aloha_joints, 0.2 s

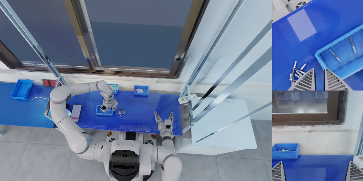R joints -144 4 8 -166 5 -25 7, 349 -255 196, 92 1 -39, 0 -100 -2, 119. L joints -37 47 126 -111 33 -51 -47, 399 163 86, 1 0 -100, 49 87 0, 16. Camera -99 -42 1415, 46 1 -89, 5 -100 1
[-0.653, 0.819, 2.191, -1.944, 0.570, -0.888, -0.822, 0.13, -2.518, 0.077, 0.142, -2.893, 0.086, -0.430, 0.124, 0.99]

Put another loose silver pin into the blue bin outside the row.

[-0.591, 0.676, 2.114, -1.930, 0.601, -0.924, -0.810, 0.15, -2.518, 0.077, 0.142, -2.893, 0.086, -0.430, 0.124, 0.99]
